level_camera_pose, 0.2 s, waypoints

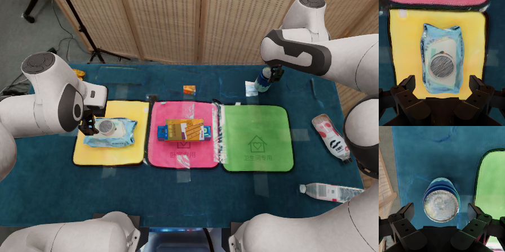R 326 763 517, -1 100 0, 0 0 -100, 84. L -322 722 289, 0 100 0, 0 0 -100, 85. Camera 880, 0 94 34, 100 0 0
R581691379499600500500500400084 L420680322500600500500500400085

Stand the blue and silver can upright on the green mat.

R582692380499600500500500400085
